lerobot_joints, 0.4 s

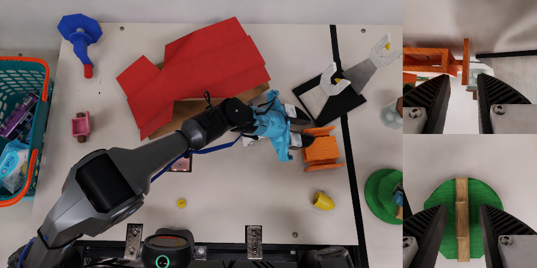R joints -76 72 -34 36 45 -77, 160 -488 70, 47 -16 -87, -35 -94 -1, 35. L joints -52 137 -104 -72 30 -92, 308 -275 53, 8 -83 -55, 99 11 -3, 28. Camera 110 -32 700, 27 1 -96, 1 -100 -1
{"right_j1.pos": -75.8, "right_j2.pos": 71.6, "right_j3.pos": -33.9, "right_j4.pos": 36.0, "right_j5.pos": 45.3, "right_j6.pos": -76.7, "right_grip.pos": 38, "left_j1.pos": -51.6, "left_j2.pos": 137.0, "left_j3.pos": -103.6, "left_j4.pos": -72.1, "left_j5.pos": 29.7, "left_j6.pos": -92.4, "left_grip.pos": 30}

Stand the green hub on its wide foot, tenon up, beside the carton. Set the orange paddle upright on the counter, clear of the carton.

{"right_j1.pos": -75.2, "right_j2.pos": 71.4, "right_j3.pos": -33.1, "right_j4.pos": 35.6, "right_j5.pos": 44.5, "right_j6.pos": -76.4, "right_grip.pos": 0, "left_j1.pos": -52.1, "left_j2.pos": 137.0, "left_j3.pos": -104.0, "left_j4.pos": -71.6, "left_j5.pos": 28.2, "left_j6.pos": -92.6, "left_grip.pos": 0}
